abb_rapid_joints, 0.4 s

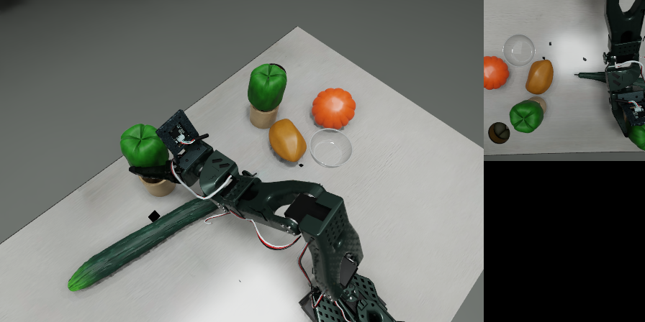R joints -12 30 19 -42 92, 349 77 122, 97 20 -11, 20 -98 -3, 66. Camera 74 139 553, 34 -30 -89, -64 -77 2
MoveAbsJ [-11.6,29.5,18.9,-42.2,91.6], vmax, fine, tool0;
g_MoveTo 65.7;

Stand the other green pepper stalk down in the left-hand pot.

MoveAbsJ [-12.3,30.9,20.4,-44.4,92.6], vmax, fine, tool0;
g_MoveTo 62.1;
